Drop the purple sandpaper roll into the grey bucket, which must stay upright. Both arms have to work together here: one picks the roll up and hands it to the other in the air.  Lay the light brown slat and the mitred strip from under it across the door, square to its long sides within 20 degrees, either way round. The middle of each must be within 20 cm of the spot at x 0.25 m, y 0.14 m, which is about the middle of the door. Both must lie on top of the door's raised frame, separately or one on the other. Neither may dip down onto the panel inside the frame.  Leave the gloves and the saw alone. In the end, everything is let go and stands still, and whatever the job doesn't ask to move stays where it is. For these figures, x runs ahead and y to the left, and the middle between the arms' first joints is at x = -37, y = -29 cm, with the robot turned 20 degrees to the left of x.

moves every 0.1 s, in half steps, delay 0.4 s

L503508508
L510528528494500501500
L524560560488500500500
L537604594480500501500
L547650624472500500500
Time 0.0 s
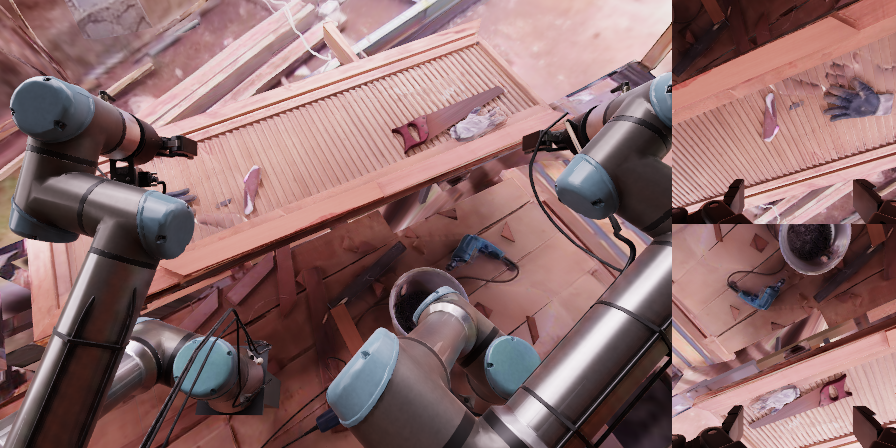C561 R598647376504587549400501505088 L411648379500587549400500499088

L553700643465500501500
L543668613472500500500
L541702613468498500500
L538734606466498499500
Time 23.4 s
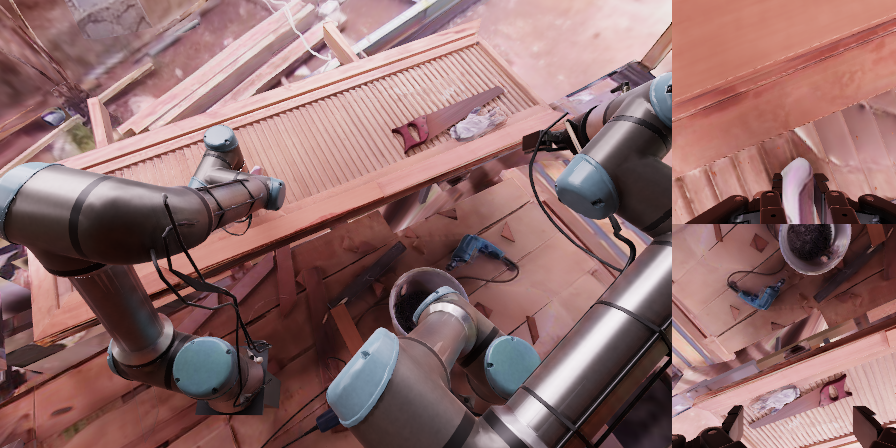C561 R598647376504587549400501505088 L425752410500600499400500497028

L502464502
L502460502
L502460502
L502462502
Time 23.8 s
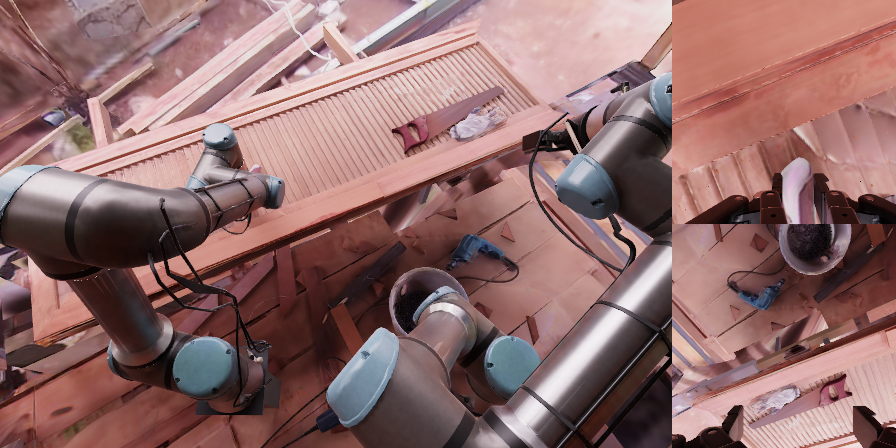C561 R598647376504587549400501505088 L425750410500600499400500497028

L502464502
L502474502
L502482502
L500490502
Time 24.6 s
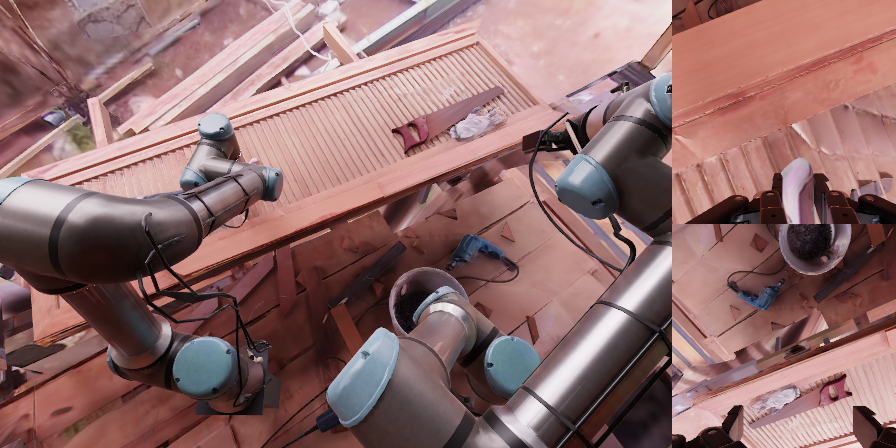C561 R598647376504587549400501505088 L425742410500600499400500497028

hold
hold
L510500503500504500490
L540490516500516498490
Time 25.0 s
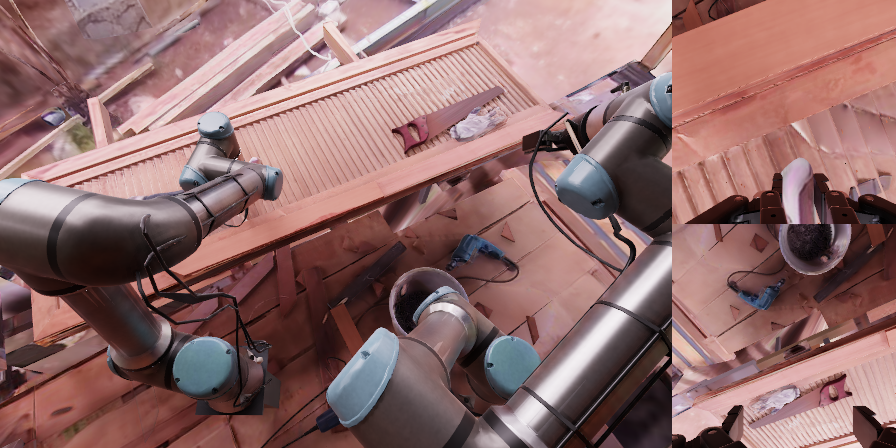C561 R598647376504587549400501505088 L425741410500600500400500497028

L585478530503536496490
L641462546503560496490
L700444554503584494490
L757428554505606493490
L715440540503588494490
L749430526503602492490
L782420507505612493490
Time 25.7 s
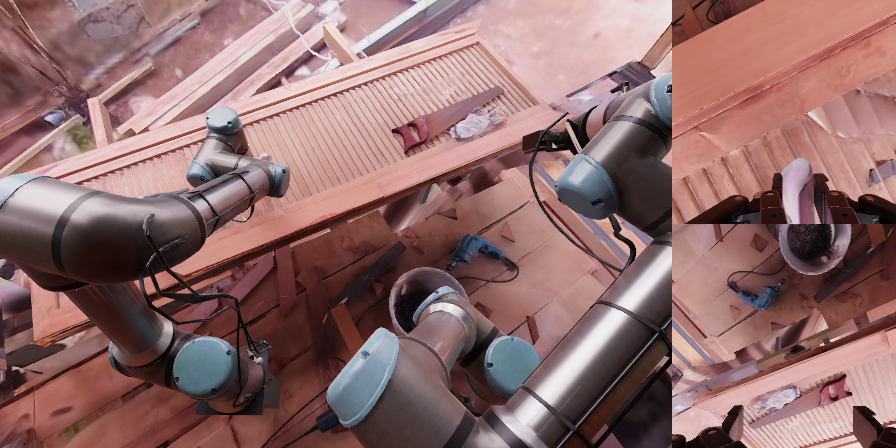C561 R598647376504587549400501505088 L433738414501600501400501509028

L731436498503592494490
L767424479505606493490
L697444477503578494490
L734432456505592495490
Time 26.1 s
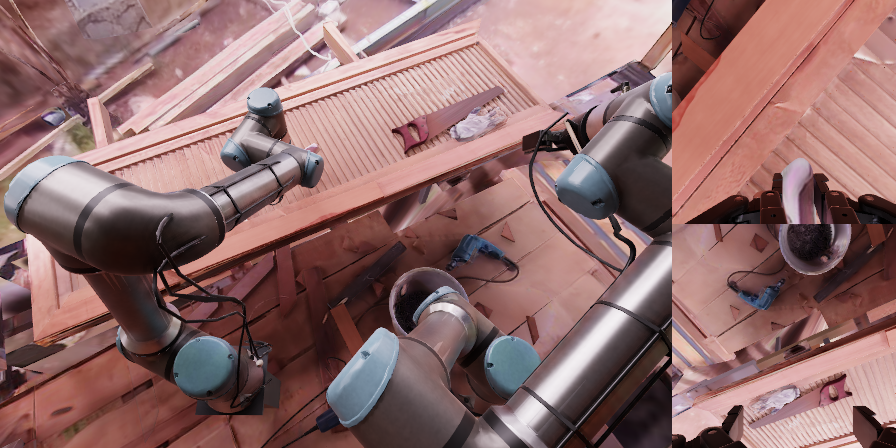C561 R598647376504587549400501505088 L461730420504600502412503548028

L762422431505604493490
L715436437505586495490
L732428417505594493490
L728428400505594493490
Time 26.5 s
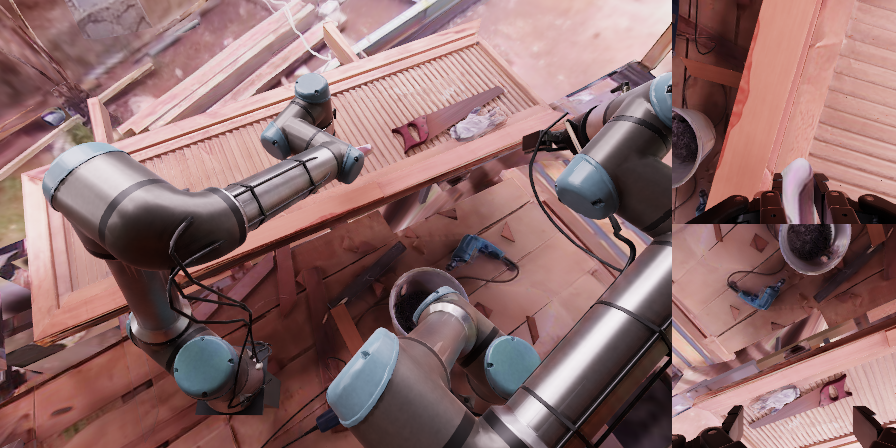C561 R598647376504587549400501505088 L491722419507600501439503579028

L677444418505572495490
L670444411505572495490
L647452415503562494490
L617460427503552496490
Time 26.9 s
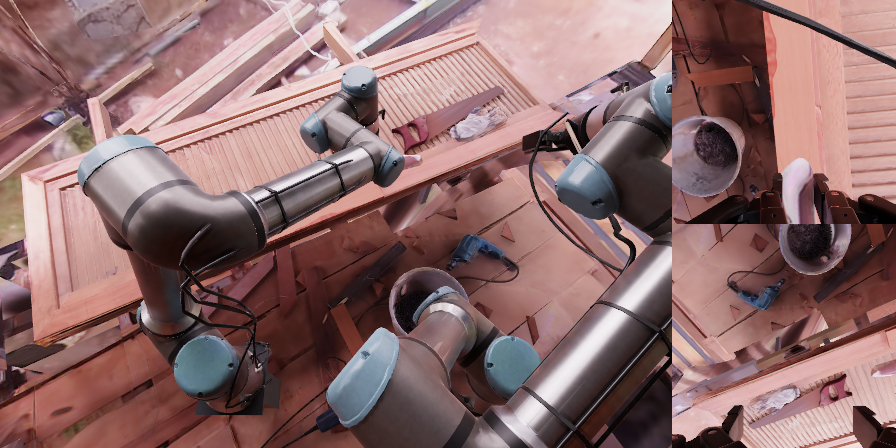C561 R598647376504587549400501505088 L518713412510599500473503596028

L582474445502536498490
L549484464500522498490
L527494480500512500490
L514498490
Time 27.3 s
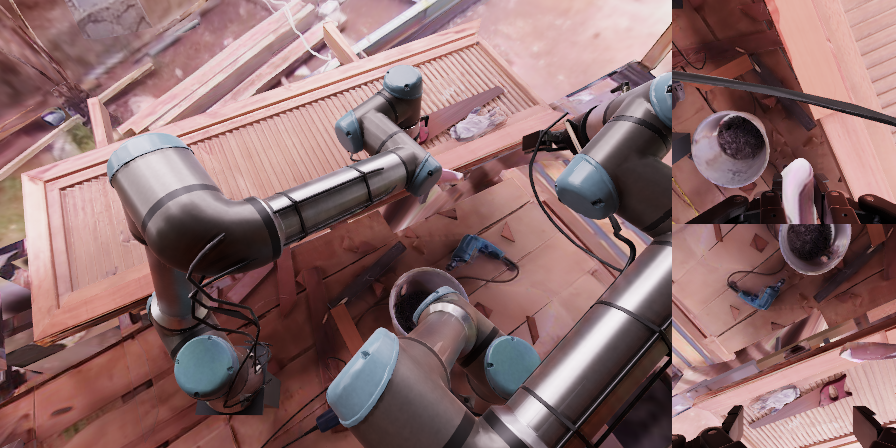C561 R598647376504587549400501505088 L539706402513599499503501600028

L507502493
L505502497
L503502496
hold
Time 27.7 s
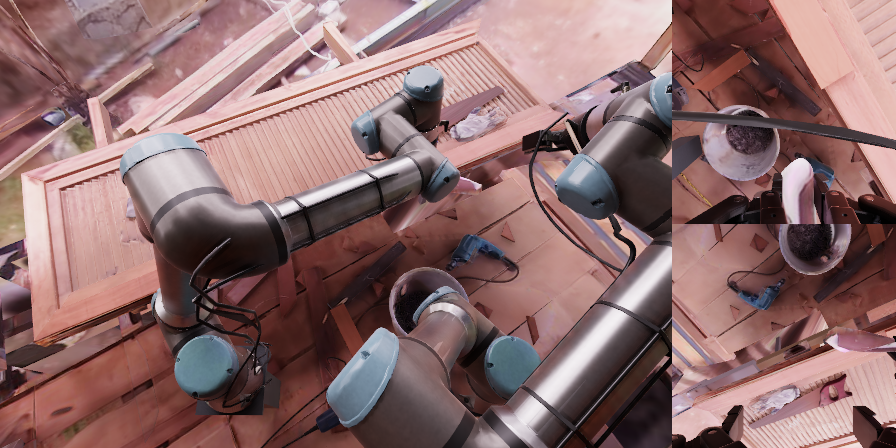C561 R598647376504587549400501505088 L547703397514599498515500599028

hold
hold
hold
hold
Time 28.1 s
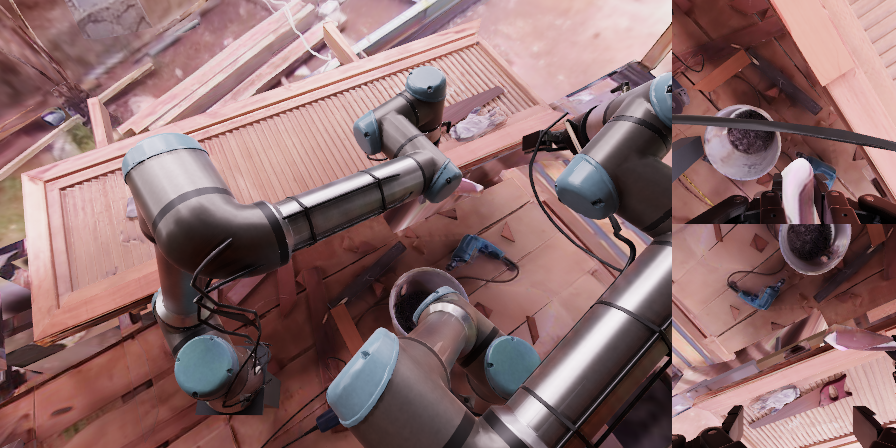C561 R598647376504587549400501505088 L548703396513599498516500599028

R500502502500498500500
R497512508498492500500
R492524517496480499500
R486542526494468501500
R477560537492454501500
R470578544492440501500
R461592551492430503500
R450606556492420503500
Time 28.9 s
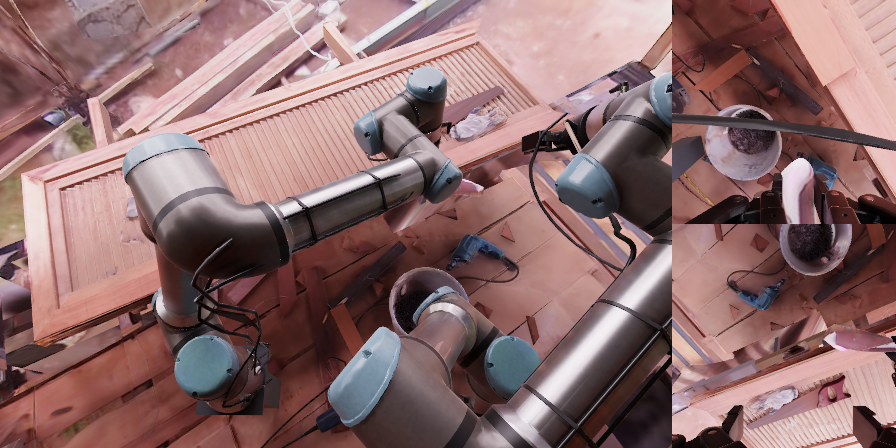C561 R598648377503587549400502503088 L548703396513599498516500599028

R442616557493412505500
R432624555495406505500
R424630552499402508500
R417632547503402510500
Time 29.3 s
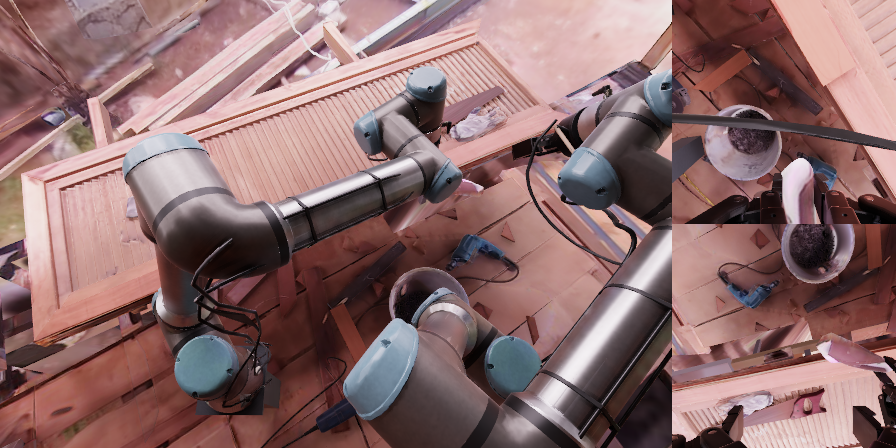C561 R594657382491589545402501479088 L548703396513599498516500599028

R409632542506402513500
R406630535508404515500
R405624527510410516500
R406618519512416518500
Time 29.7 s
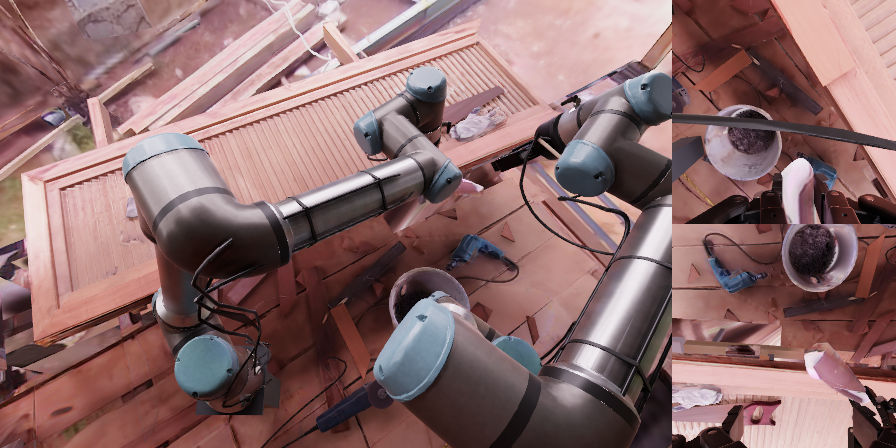C561 R587671389474590536417498444088 L548703396513599498516500599028

R412608512514422518500
R418596507514432518500
R429580502512442516500
R441564500510454514500
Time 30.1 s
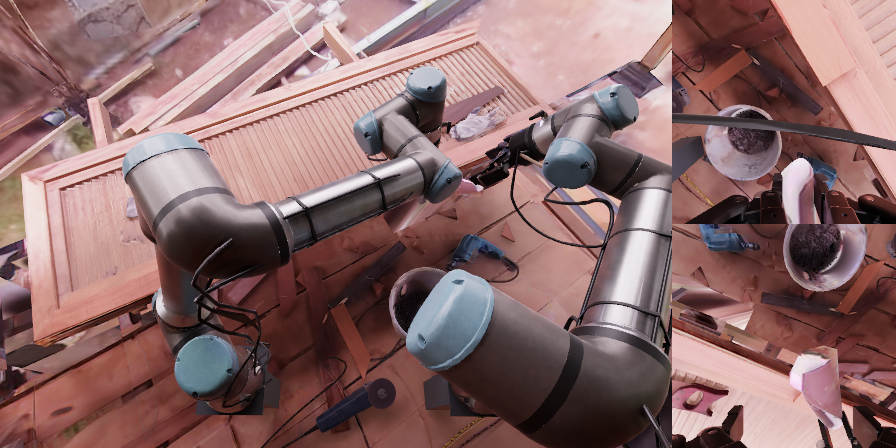C561 R576686393457587524445496416088 L548703396513599498516500599028

R456548500507466509500
R472530500505478507500
R482518500503488505500
R490510499502494502500
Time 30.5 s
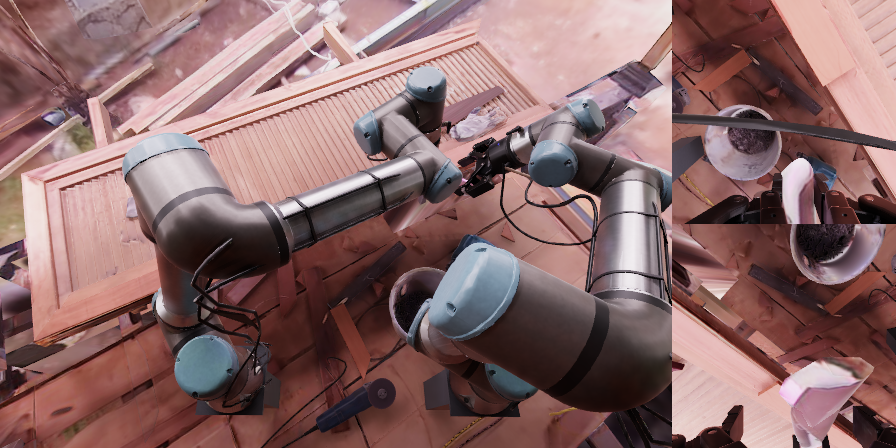C561 R568697394446583515470498405088 L548703396513599498516500599028

R494506499
R496504499
hold
hold
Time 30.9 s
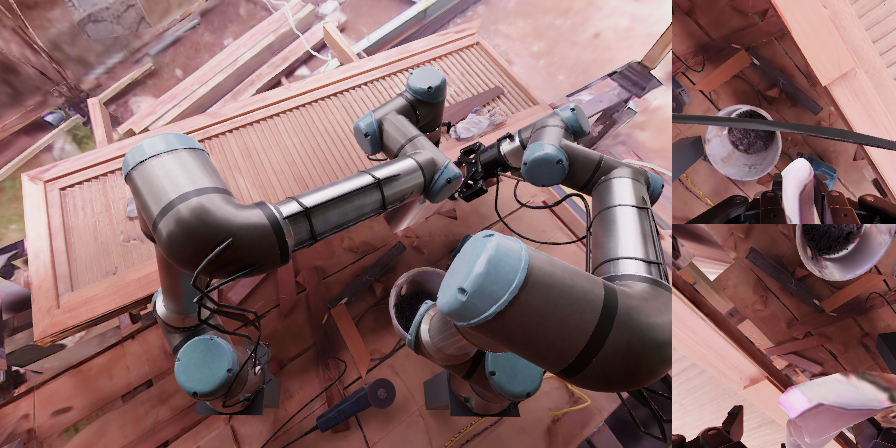C561 R563702395441580510483500401088 L548703396513599498516500599028

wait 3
R500498498500500500466
R501498496500500500466
R501498494500500500466
R499496492
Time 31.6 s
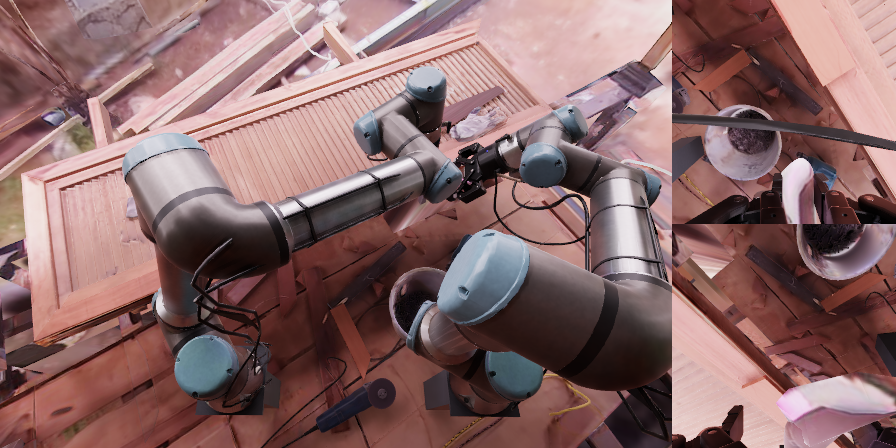C561 R562703394440580510484500401088 L548703396513599498516500599028

R501496494500500500478
R501498496500500500493
hold
hold
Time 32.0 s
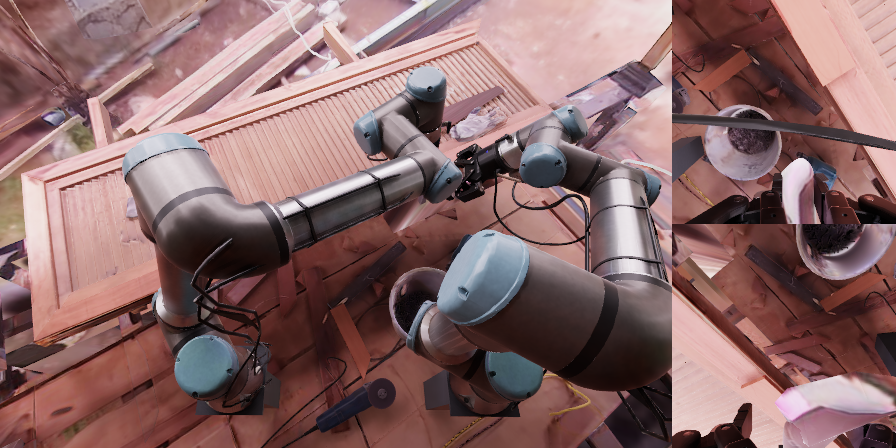C561 R562703394440580510484500401076 L548703396513599498516500599028

hold
R502498498500500500460
R502498500500500500460
R502500500500500500460
hold
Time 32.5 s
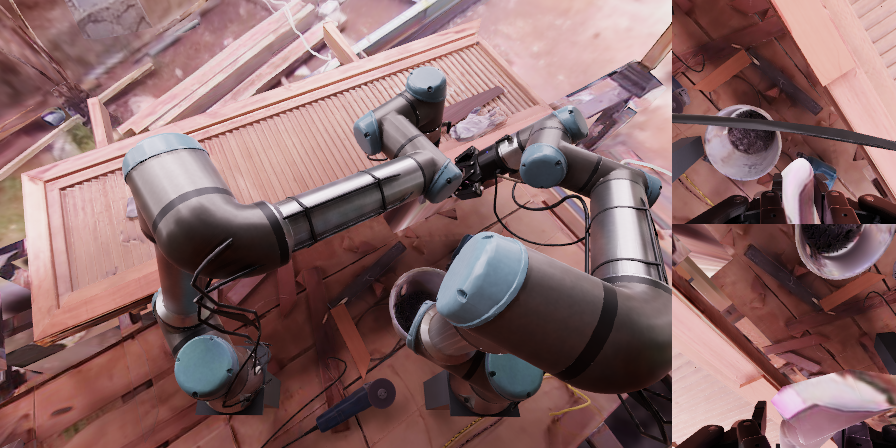C561 R562703394440580509484500401054 L548703396513599498516500599028

R500500500500500500460
R500500500500500500465
R500500500500500500465
R500500500500500500465
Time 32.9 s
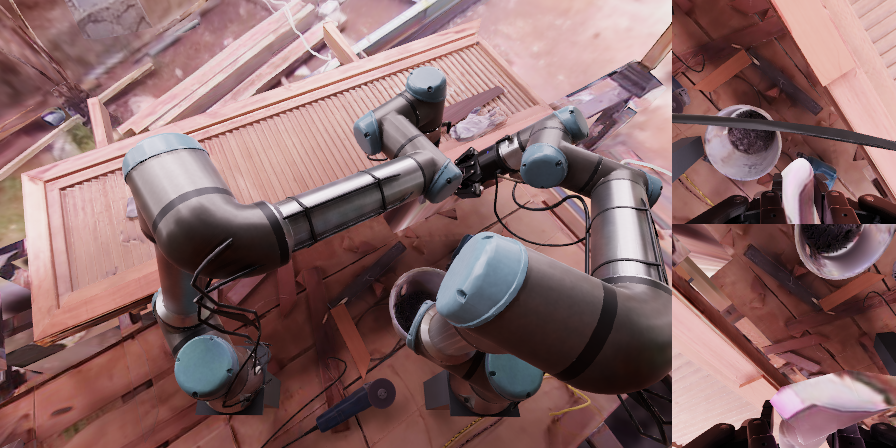C561 R562703393440580509484500401039 L548703396513599498516500599028

hold
hold
L500500500500500500540
L500500500500500500540
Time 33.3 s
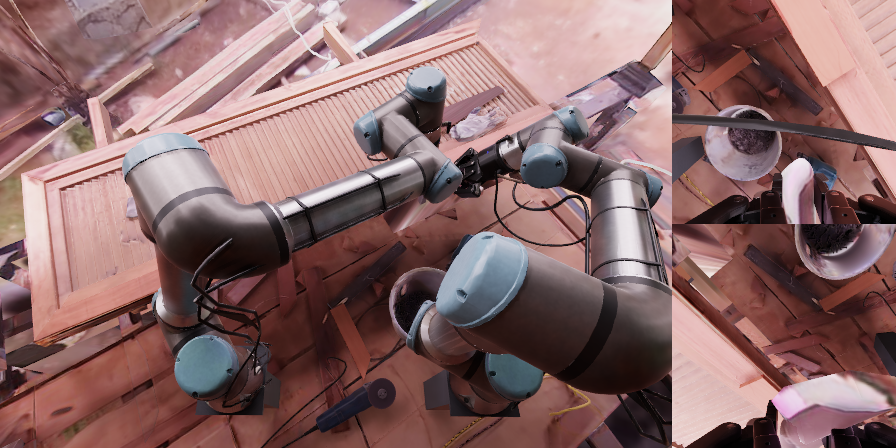C561 R562703393440580509484500401035 L548703396513599498516500599028

L500500500500500500540
L500500500500500500540
L500500500500500500540
L500500500500500500540
L500500500500500500527
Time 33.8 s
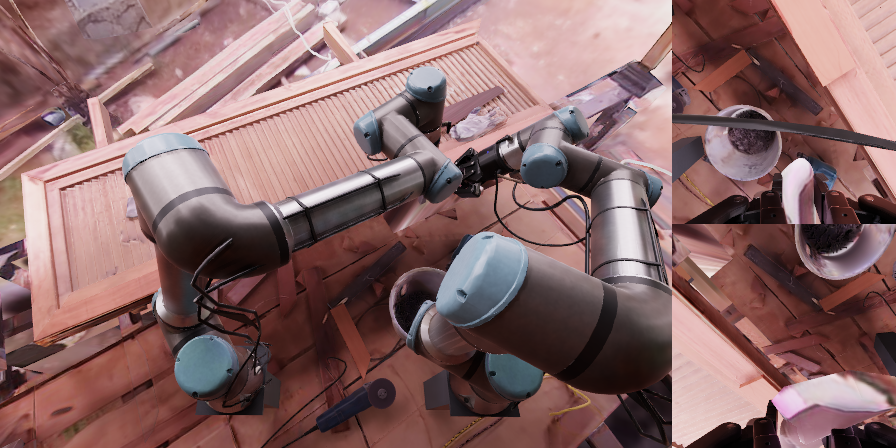C561 R562703393440580509484500401035 L548703396513599498516500599028

L500500500500500500520
L500500500500500500520
L500500500500500500512
hold
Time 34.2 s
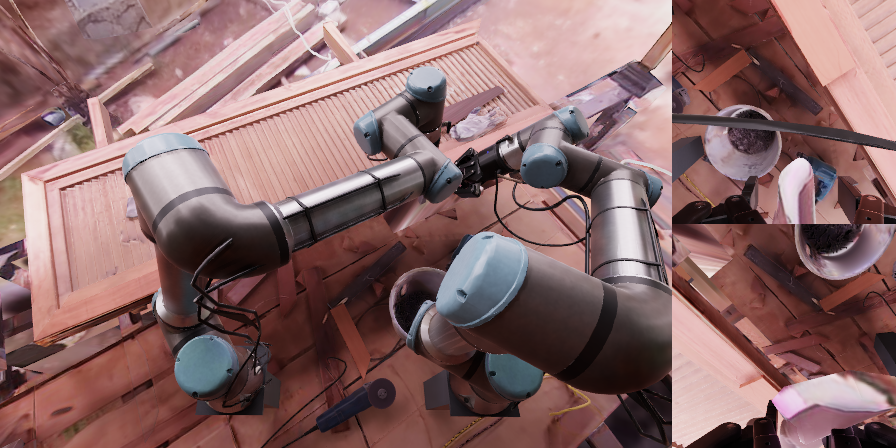C561 R562703393440580509484500401035 L548703396513599498516500599068

hold
hold
L485504504500498500500
L449520515500492502500
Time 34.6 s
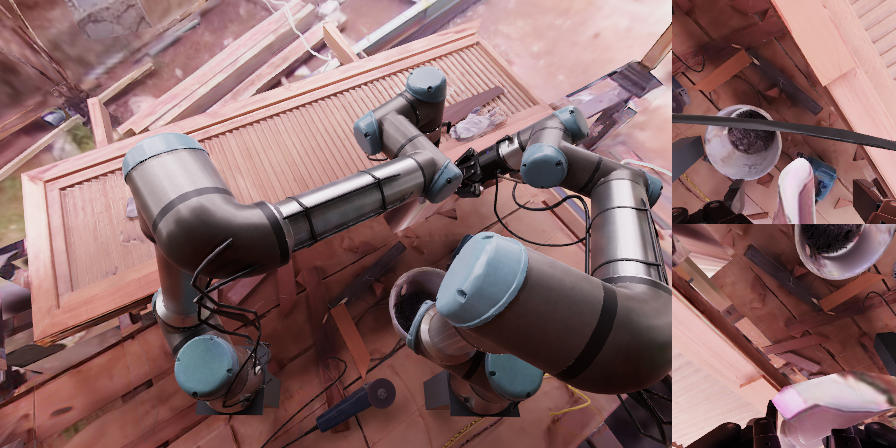C561 R562703393440580509484500401035 L548703396513599498516500599087

L391542529499482504500
L323568540501470506500
L254592541501460510500
L292578530501466508500
L251592518499460510500
L218604497499456510500
L269586492499464508500
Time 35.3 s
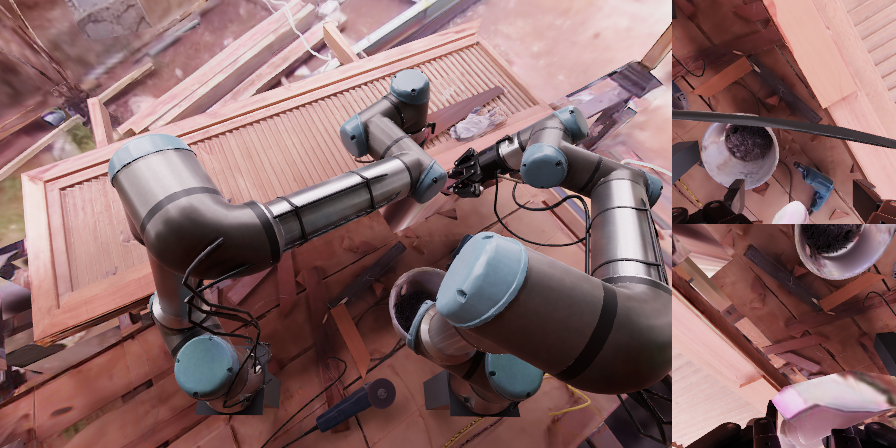C561 R562703393440580509484500401035 L537707399512599498510500599087

L238598470499458510500
L308572471499470508500
L279584449499464510500
L266590429499462510500
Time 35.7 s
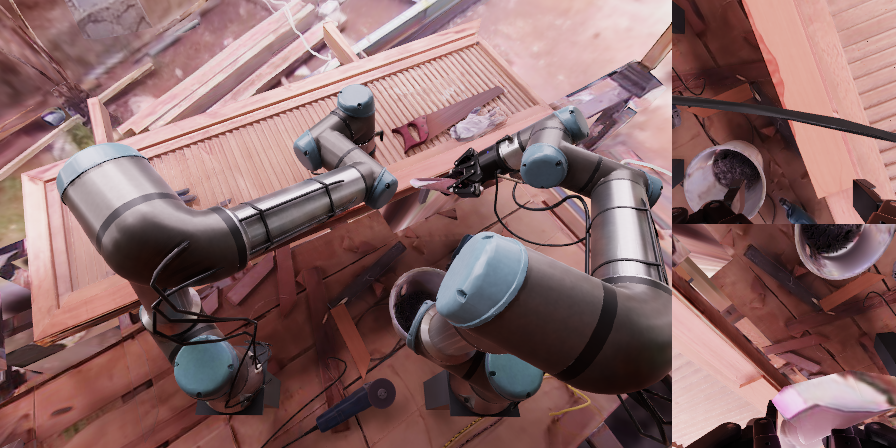C561 R562703393440580509484500401035 L508718402508600500494501600087

L311574439499468508500
L308574427499468508500
L331566426497470506500
L362554434497476506500
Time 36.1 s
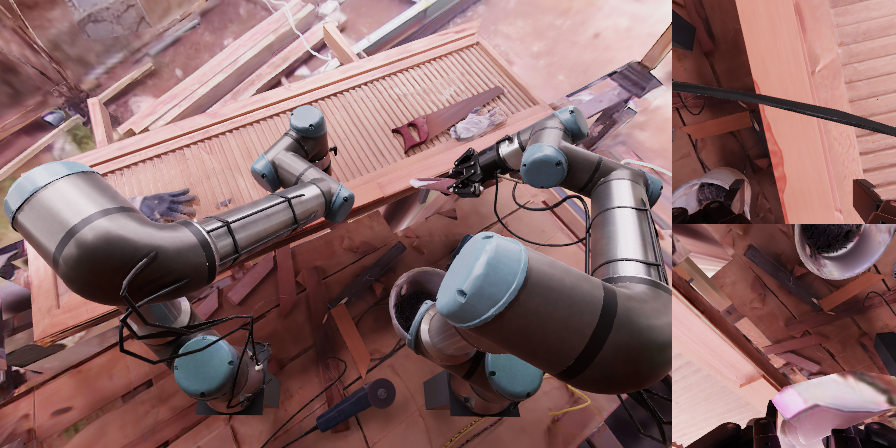C561 R562703393440580509484500401035 L480728398505600501479500598087

L402540450497484504500
L442524468500490502500
L468514481
L485506490
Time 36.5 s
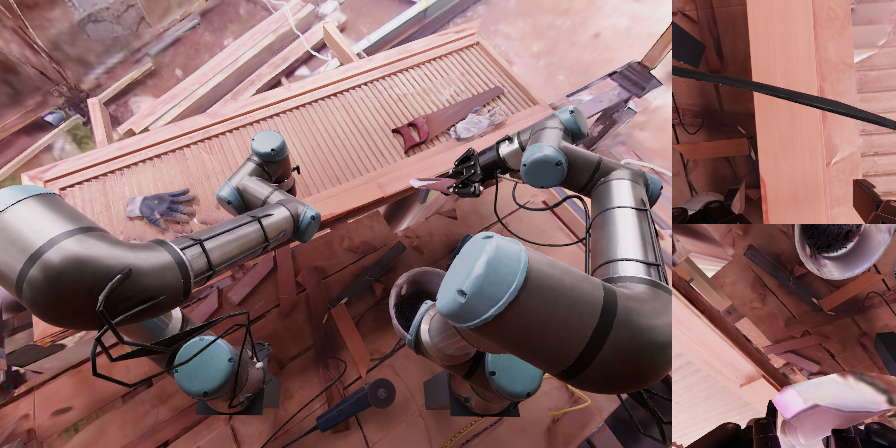C561 R562703393440580509484500401035 L459736391502600501467500594087

L493504495
L496502497
hold
hold
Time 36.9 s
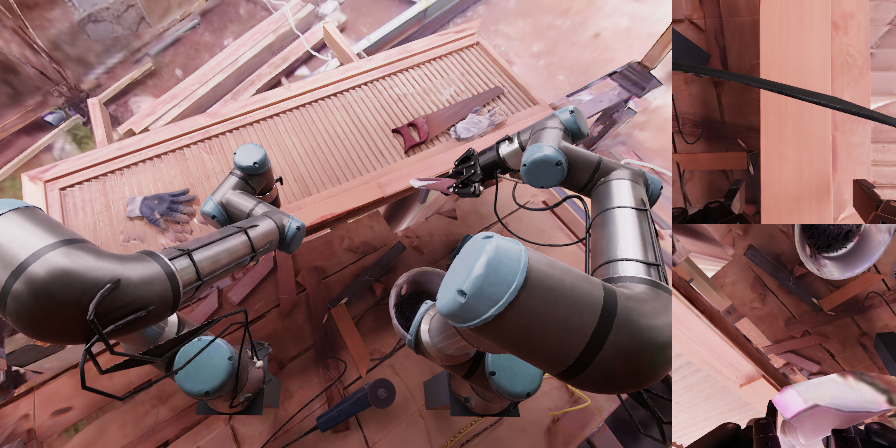C561 R562703393440580509484500401035 L448741386500600500461500592087

hold
hold
R500508500498502498490
R502528500493502495490
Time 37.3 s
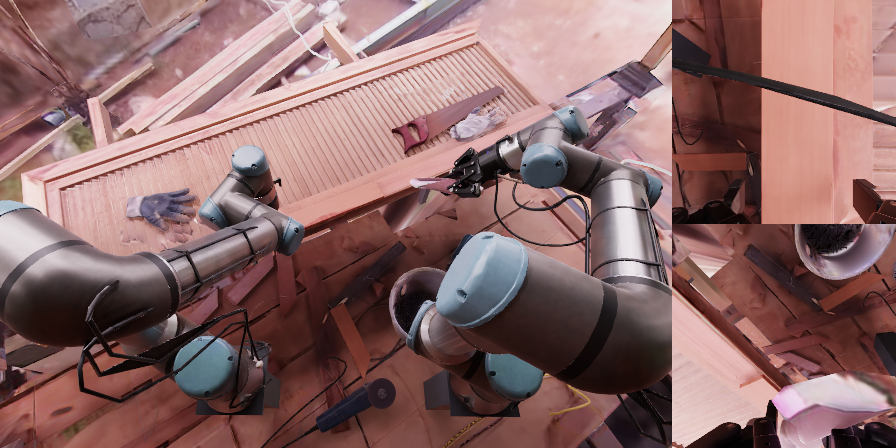C561 R562703393440580509484500401035 L447741385500600500460500592087

R506562499485504492490
R508604497476508487490
R511648491467512479490
R514686486459516472490
R514720474454518465490
R513744461451522457490
R514762445450526451490
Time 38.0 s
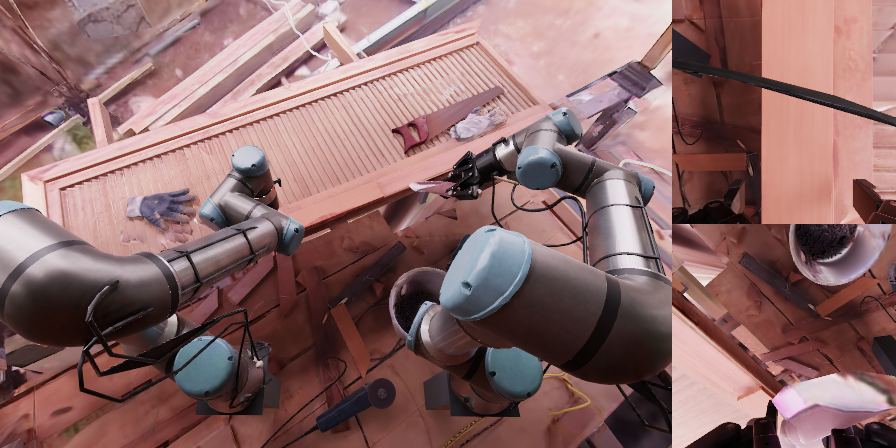C561 R563709394443582506482495402035 L447741385500600500460500592087

R509704453461522460490
R508706441464524455490
R510706427467526449490
R513718409466530441490
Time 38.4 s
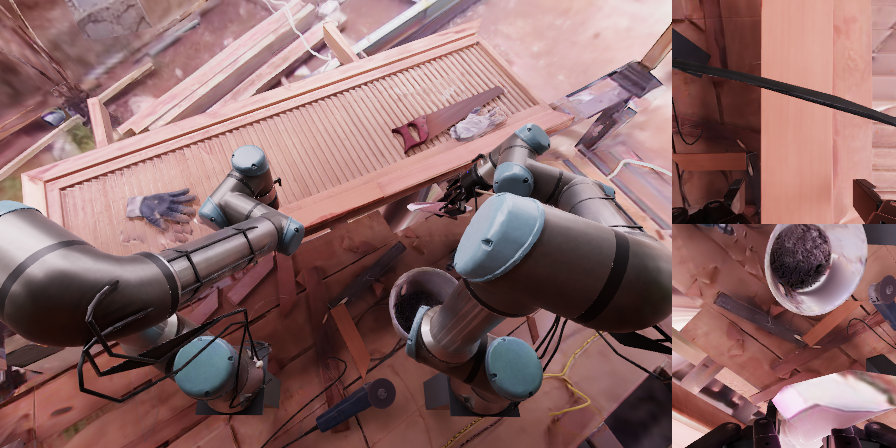C561 R564734391454589495473481406035 L447741385500600500460500592087

R515720393469532435490
R519710379473534432490
R522690374479534431490
R524664372487532432490
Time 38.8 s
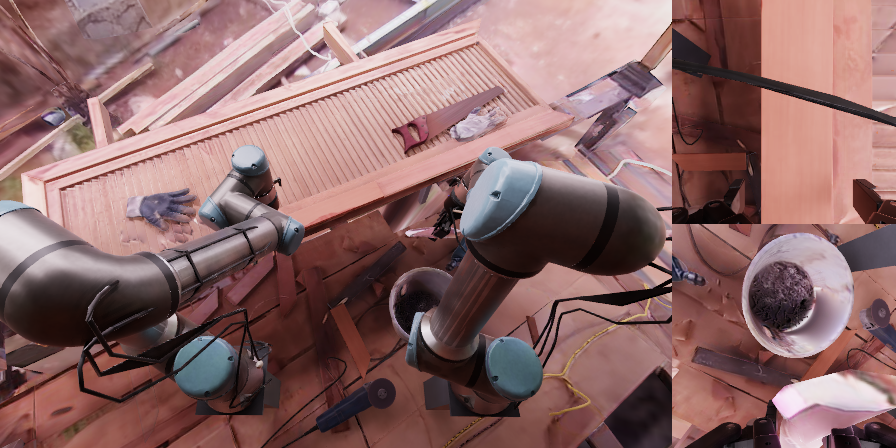C561 R566760385471594483459472413035 L447741385500600500460500592087

R527636379493530434490
R526608386498526441490
R526582401501522448490
R521560418504518458490
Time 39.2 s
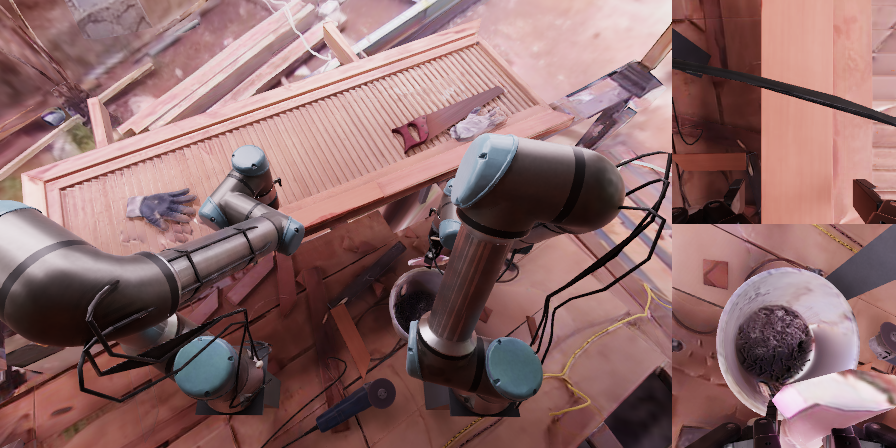C561 R567783373491596475443474422035 L447741385500600500460500592087

R516540440502512470490
R511524461503508480490
R507514477502504488490
R504506486501502494490
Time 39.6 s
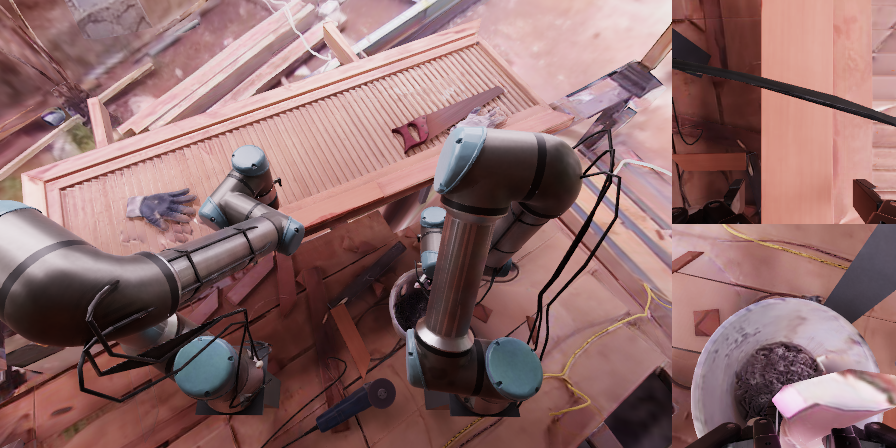C561 R571800358515595471428491431035 L447741385500600500460500592087

R503504492
R501502496
hold
hold
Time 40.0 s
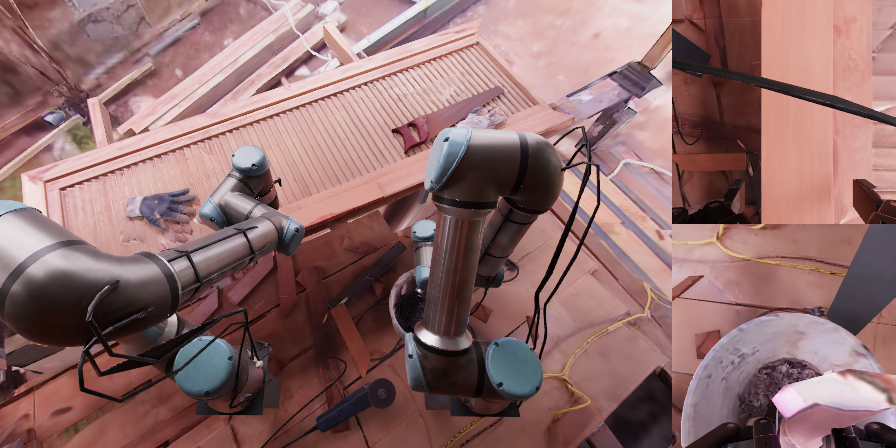C561 R572804353524593472425499434035 L447741385500600500460500592087

hold
hold
R500500500500500500540 L500504500
R500500500500500500540 L500510500
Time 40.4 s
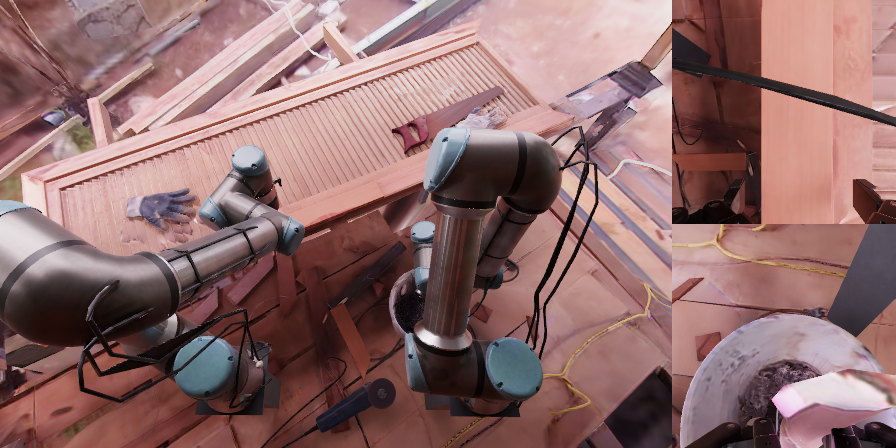C561 R572804352524593472425500434035 L447741385500600500460500592087

R500500500500500500540 L500514500
R500500500500500500540 L500516500
R500500500500500500540 L500516500
R500500500500500500532 L500514500
R500500500500500500517 L500514500
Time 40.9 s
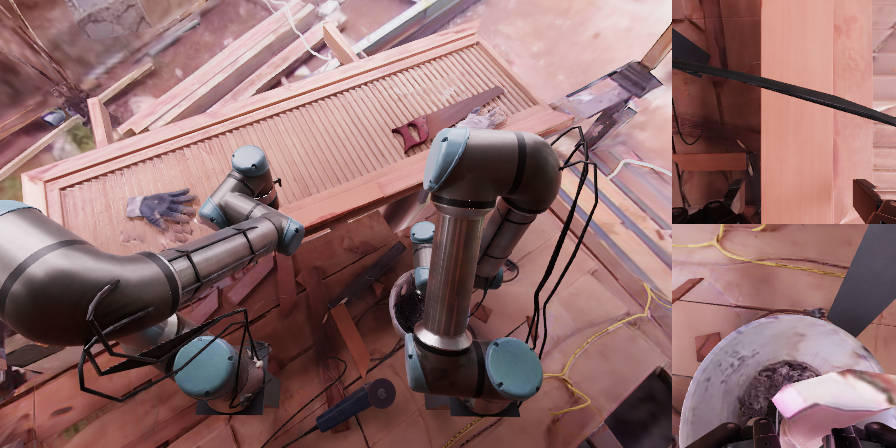C561 R572804352525593472425500434037 L447742385500600500460500592087

R500500500500500500513 L500512500
R500500500500500500510 L500512500
L500510500500498500500
L500510500
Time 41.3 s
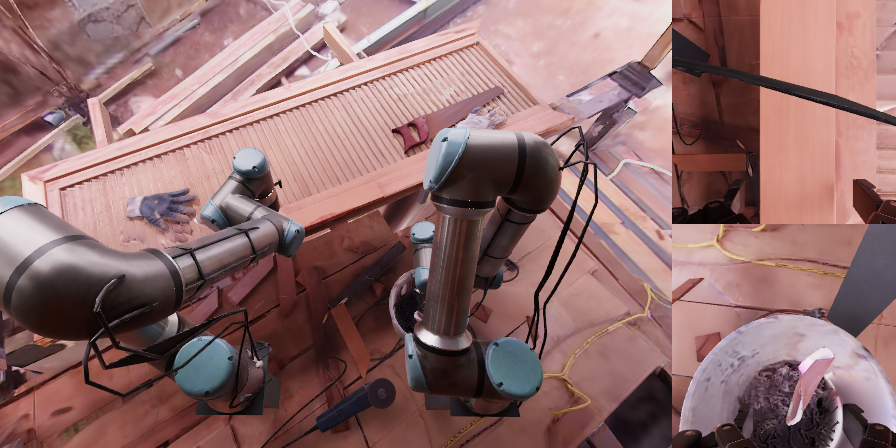C561 R572804352525593472425500434076 L447743385500600500460500592087

L500510500
L500508500
L500508500
L500508500
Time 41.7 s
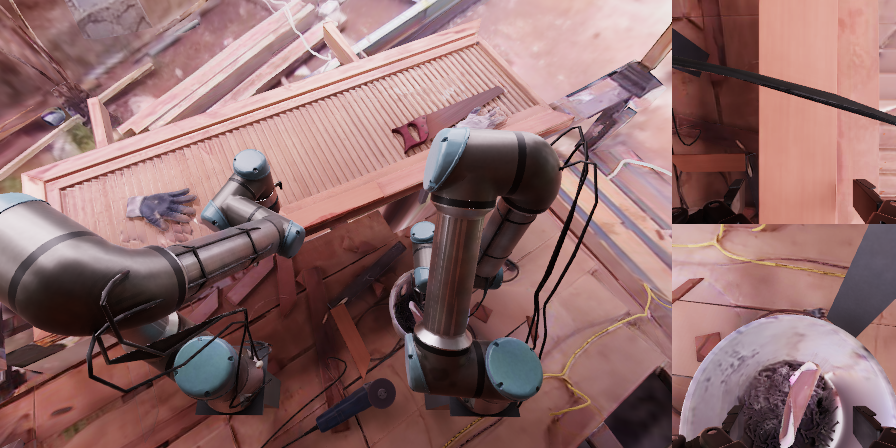C561 R572804352525593472425500434088 L447745385500600500460500592087

L500508500
L500510500
L500510500
L500508500
